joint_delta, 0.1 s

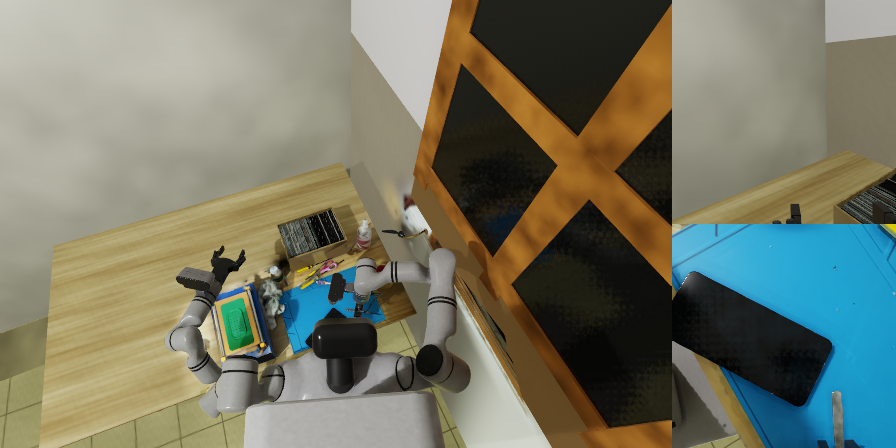R joints 77 84 -147 -94 -96 -74 183, 283 -74 43, 2 5 -100, 98 -22 1, 18. L joints -4 -111 38 123 111 81 -150, 418 329 276, 93 -24 -27, -26 -96 -4, 64. Camera -171 -7 1317, 54 -1 -84, -5 -100 -3

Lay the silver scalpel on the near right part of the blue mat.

R522426545385548458564501
